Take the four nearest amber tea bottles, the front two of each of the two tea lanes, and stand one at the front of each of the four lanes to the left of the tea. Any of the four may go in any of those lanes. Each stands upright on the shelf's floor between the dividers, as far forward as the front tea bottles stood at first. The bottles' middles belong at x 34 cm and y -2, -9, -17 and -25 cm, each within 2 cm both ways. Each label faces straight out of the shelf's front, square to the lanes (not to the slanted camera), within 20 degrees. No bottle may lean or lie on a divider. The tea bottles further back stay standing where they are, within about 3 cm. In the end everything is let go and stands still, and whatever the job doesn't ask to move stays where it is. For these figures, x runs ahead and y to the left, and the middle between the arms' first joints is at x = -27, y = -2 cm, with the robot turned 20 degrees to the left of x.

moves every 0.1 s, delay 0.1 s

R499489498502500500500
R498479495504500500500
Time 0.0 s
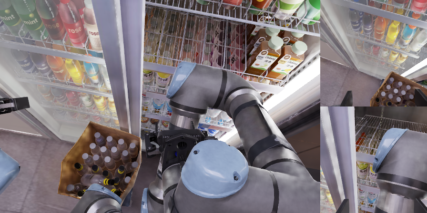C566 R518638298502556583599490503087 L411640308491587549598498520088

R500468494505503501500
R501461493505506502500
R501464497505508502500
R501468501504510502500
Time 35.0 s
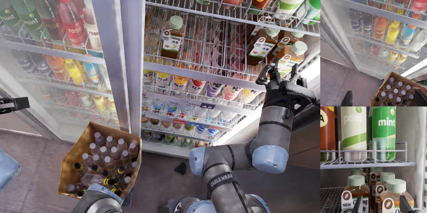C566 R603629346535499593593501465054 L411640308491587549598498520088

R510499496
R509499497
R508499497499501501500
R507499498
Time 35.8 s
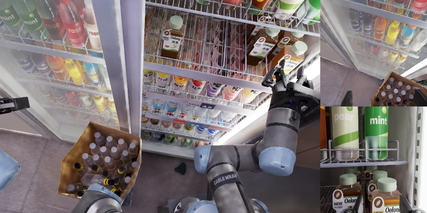C566 R607629344537500593593501463054 L411640308491587549598498520088

R504499499
R504499499
R504499500499501500500
R504499500
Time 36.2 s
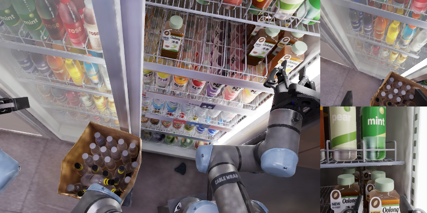C566 R608629344537500593593501463054 L411640308491587549598498520088

R504500500
R504499499
R504499499
R504499499
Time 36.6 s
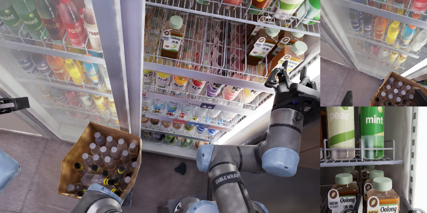C566 R609629344537501593593500463054 L411640308491587549598498520088

R504499499
R503499499
R502499500
hold
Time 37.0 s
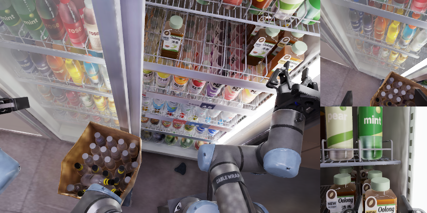C566 R610629343538501593593501462054 L411640308491587549598498520088

hold
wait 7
R502500505500501500500
R504500511501502499500
R507500516502503499500
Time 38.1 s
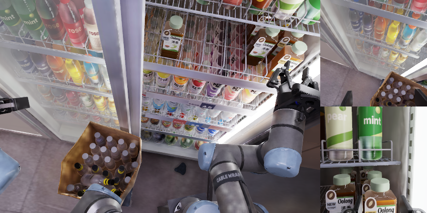C566 R611629344538501593593501462054 L411640308491587549598498520088

R508500520503504499500
R509500522503504499500
R509500522503505499500
R508501522503504499500
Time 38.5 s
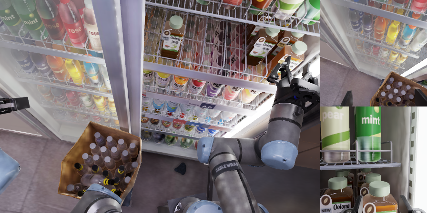C566 R612629348540499591591500460054 L411640308491587549598498520088

R508501520503504499500
R507501517503503499500
R506500515502503499500
R506500514
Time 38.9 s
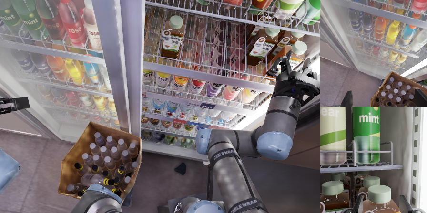C566 R614629353543496590590501457054 L411640308491587549598498520088

R506499513
R506499512
R506499511
R505500510
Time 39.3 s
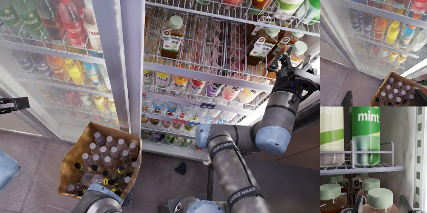C566 R616629356545495589589501455054 L411640308491587549598498520088

R505500509
R505500509
R504500508
R504499507
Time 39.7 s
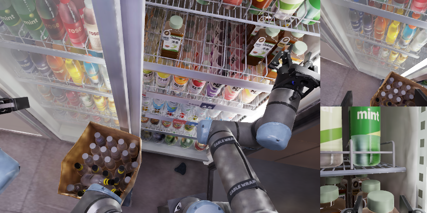C566 R617629358545495589589500455054 L411640308491587549598498520088

R503499506
R503499505
R503500505
R502500505
